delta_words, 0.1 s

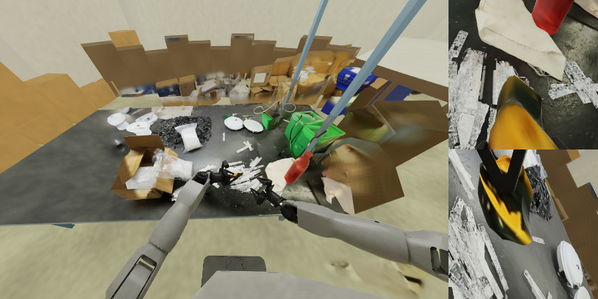R 165 679 330, -67 14 73, 30 -85 44, 84. L 54 692 386, 89 38 27, 40 -30 -87, 35. Base. Camera 863, -1 75 66, 100 2 0

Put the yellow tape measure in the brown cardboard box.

R right 24 up 15 tipnear 2 cw 3 tipleft 4 open 1 L left 15 up 2 near 3 tipnear 1 ccw 1 tipleft 1 close 35
